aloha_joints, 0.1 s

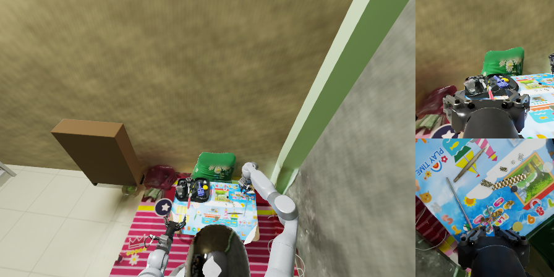R joints 28 70 -84 44 3 26 -67, 641 -210 29, 0 -1 -100, 63 78 -1, 17. L joints 100 -79 -36 -128 -9 14 5, 417 223 124, 95 -12 -27, -13 -99 -2, 97. Camera -43 26 1274, 70 4 -71, 9 -100 3
[1.744, -1.383, -0.630, -2.236, -0.157, 0.242, 0.092, 1.00, 0.486, 1.214, -1.472, 0.776, 0.050, 0.454, -1.166, 0.18]

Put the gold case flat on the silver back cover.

[1.744, -1.383, -0.630, -2.236, -0.157, 0.242, 0.092, 1.00, 0.476, 1.231, -1.469, 0.727, 0.051, 0.482, -1.158, 0.17]
